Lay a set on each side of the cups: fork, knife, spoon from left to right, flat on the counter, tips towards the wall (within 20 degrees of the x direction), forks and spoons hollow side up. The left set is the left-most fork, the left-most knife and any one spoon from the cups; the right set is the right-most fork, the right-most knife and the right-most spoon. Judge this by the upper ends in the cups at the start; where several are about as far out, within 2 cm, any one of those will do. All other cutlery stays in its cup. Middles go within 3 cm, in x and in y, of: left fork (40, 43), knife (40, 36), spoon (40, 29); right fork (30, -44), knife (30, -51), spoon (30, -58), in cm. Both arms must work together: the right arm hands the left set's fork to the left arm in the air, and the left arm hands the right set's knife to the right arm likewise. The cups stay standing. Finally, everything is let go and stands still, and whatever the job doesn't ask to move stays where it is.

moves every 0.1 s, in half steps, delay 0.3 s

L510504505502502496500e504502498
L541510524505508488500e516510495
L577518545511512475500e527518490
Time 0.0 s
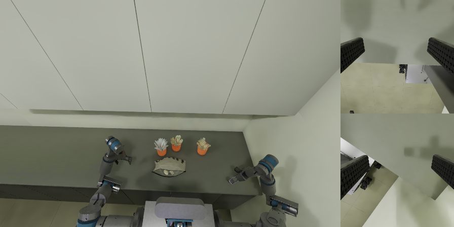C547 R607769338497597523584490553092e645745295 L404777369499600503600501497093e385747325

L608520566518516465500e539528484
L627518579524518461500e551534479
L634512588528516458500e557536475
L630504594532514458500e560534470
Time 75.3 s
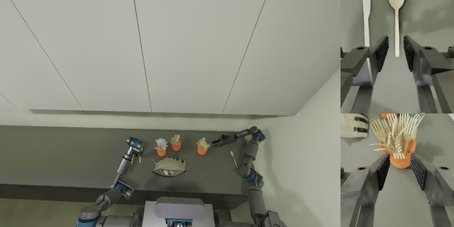C547 R588779411439578515539514591034e611724329 L424803399498598518600501504024e405755321

R486516501
R484518505
R482522505
R484520503
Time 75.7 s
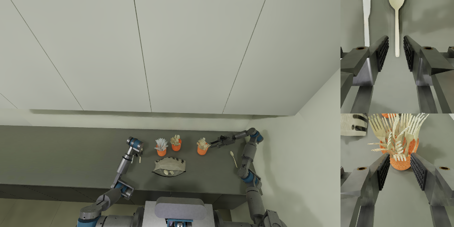C547 R585783412439578516538511592034e609727328 L424803399498598518600501504025e405755321

R486516503
R494508500500498500494
R498502500500498500494
R500500500500500500489
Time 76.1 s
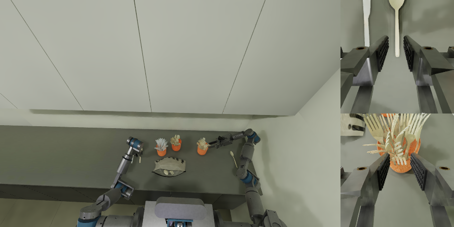C547 R582787413439578516538511592034e608728328 L424803399498598518600501504025e405755321

R500500500500500500489
R500500500500500500489
R500500500500500500489
R500500500500500500494
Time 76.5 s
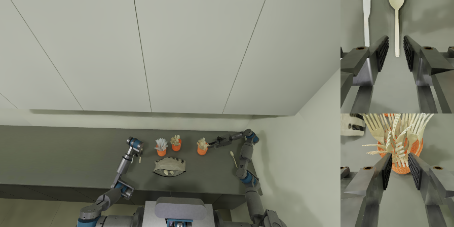C547 R581788412439577515537511592024e608728327 L424803399498598518600501504025e405755321

R500500500500500500494
R506490498504500500494
R510478495508500500504
R512476495508500498500
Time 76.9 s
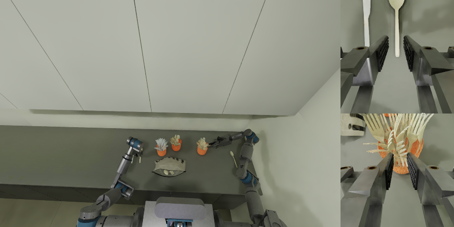C547 R581788412438577515537511592021e607728327 L424803399498598518600501504025e405755321

R510478493508500498500
R508482496506500500500
R508482496506500500500
R512478495508500498500
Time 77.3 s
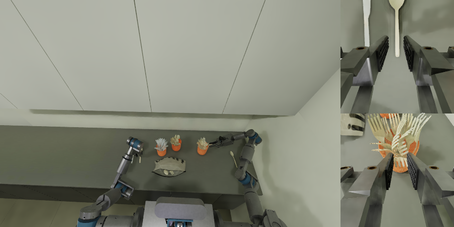C547 R584783412440577520538506593021e606731326 L424803399498598518600501504025e405755321

R512476493510500497500
R512476493510500497500
R508484496506500498500
R506484494506500500500
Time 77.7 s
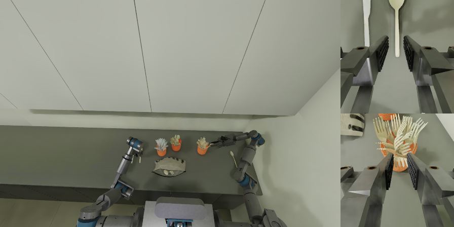C547 R586779411441577524538500593021e605733325 L424803399498598518600501504025e405755321

R507480490508500500500e505518488
R509478487508500498500e507520488
R511478487510500497500
R509484489508500498500
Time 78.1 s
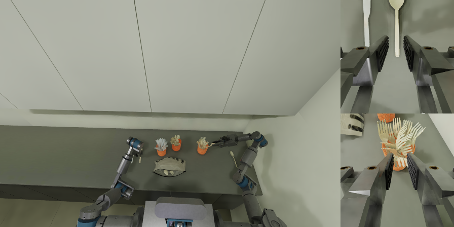C547 R587774410442576528537494593021e604736324 L424803399498598518600501504025e405755321

R507484488506500498500
R509480487508500500500
R509478487510500499500
R511478487508500498500
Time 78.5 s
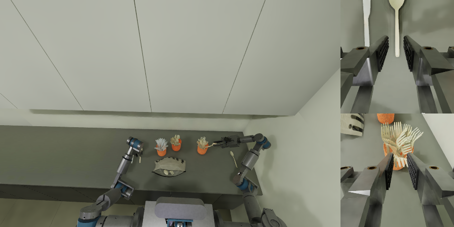C547 R590770407443575533537488592021e604739321 L424803399498598518600501504025e405755321

R509484489506500498500
R507484488506500498500
R507482486506500500500
R507480484506498500500
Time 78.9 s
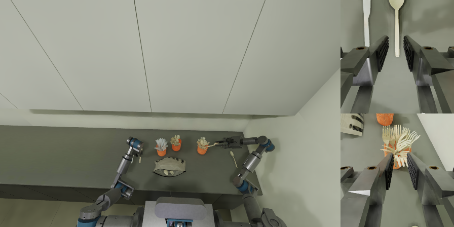C547 R592766405444574538537482591021e604742320 L424803399498598518600501504025e405755321

R509480483506498498500
R509478483506500498500
R509480483
R509482483504500500500
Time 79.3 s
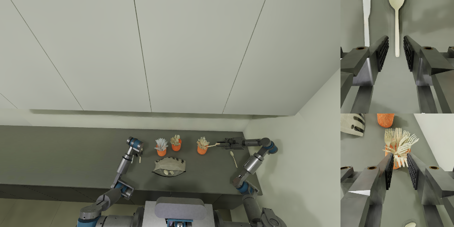C547 R593761402444573540536477590021e604743319 L424803399498598518600501504025e405755321

R509480485506500500500e511508491
R507480484506500500500
R509480483506500498500
R509480483506500498500
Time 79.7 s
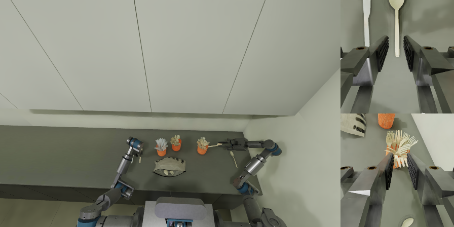C547 R595757398445571543536474590021e605743318 L424803399498598518600501504025e405755321

R509480485
R509482483504500500500
R509480483506500500500
R507480484506500500500
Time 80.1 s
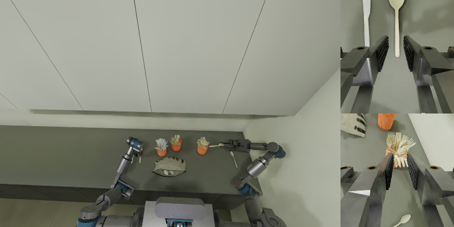C547 R596753395446570546535470588021e606744317 L424803399498598518600501504025e405755321

R509478483506500498500
R509478483506500498500
R509480485e518504493
R506490492e516506493
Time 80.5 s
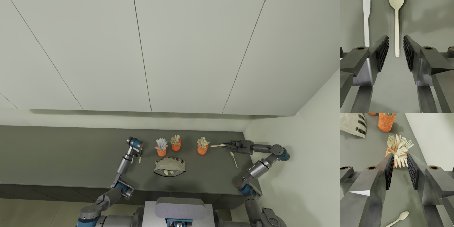C547 R598748391446569549535466587021e608744317 L424803399498598518600501504025e405755321

hold
hold
hold
hold
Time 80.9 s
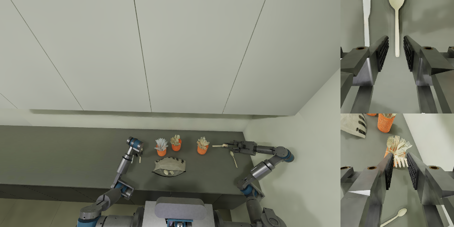C547 R600745389446568550535464586021e610744316 L424803399498598518600501504025e405755321

R498506500498502500500e498504498
R498520496488508501500e494504498
R498536492476516501500e492502500
R495550488464522500500e490500503
R497562482456530499500e488498505
R503568476452538497500e486500505
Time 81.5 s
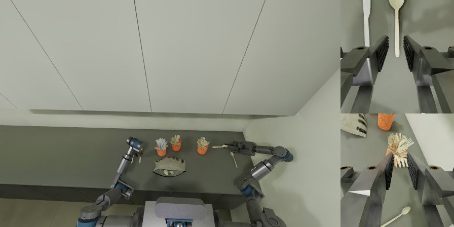C547 R600748388448571548540470587021e610745316 L424803399498598518600501504025e405755321

R506570470449544493500e486500505
R512568465447548487500e486498507
R518564461449552485500e484498507
R524554459455554481500e484500505
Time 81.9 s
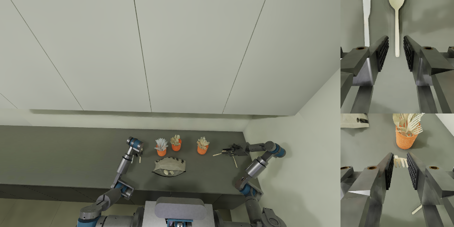C547 R600762383460585533562499579021e607745316 L424803399498598518600501504025e405755321

R525544456461552476500e486500503
R528534460468550476500e488500503
R528524464475544477500e488500503
R524516470481538479500e490498503
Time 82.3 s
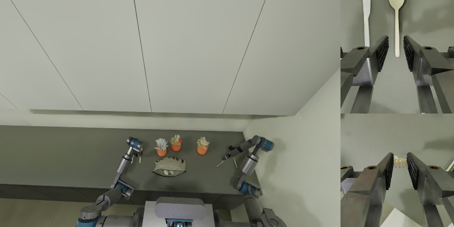C547 R604775375480597511588513545021e604745317 L424803399498598518600501504025e405755321

R517510479487528485500e494500502
R509506487493516490500e496500500
R504502496498506496500e498500500
hold
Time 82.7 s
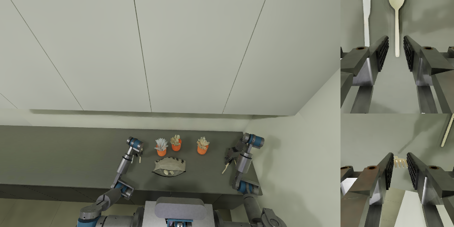C547 R609780368497600497599503513021e602745318 L424803399498598518600501504025e405755321

hold
hold
hold
R502512498500500500506
